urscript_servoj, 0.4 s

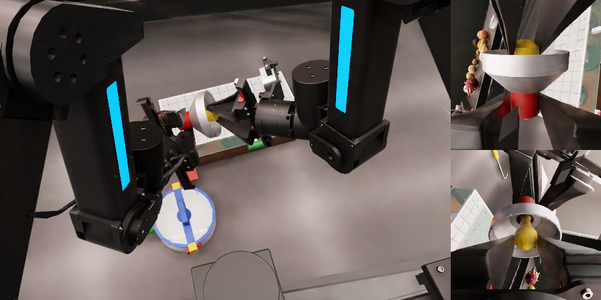R joints 19 146 38 85 -34 73, 358 -24 240, 54 77 -35, 15 32 94, 26. L joints -32 146 36 87 -2 -116, 367 28 221, 79 -44 -42, -54 -20 -82, 30. Camera 32 38 713, 47 -11 -88, -24 -97 0
servoj([0.3233, 2.5528, 0.6656, 1.4835, -0.5852, 1.2788]) # right
rq_move(175) # right
servoj([-0.5588, 2.5406, 0.6215, 1.5100, -0.0433, -2.0218]) # left
rq_move(163) # left

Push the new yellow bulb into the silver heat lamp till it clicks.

servoj([0.3451, 2.5684, 0.6875, 1.4864, -0.5827, 1.2920]) # right
rq_move(255) # right
servoj([-0.5588, 2.5406, 0.6214, 1.5120, -0.0359, -2.0219]) # left
rq_move(255) # left
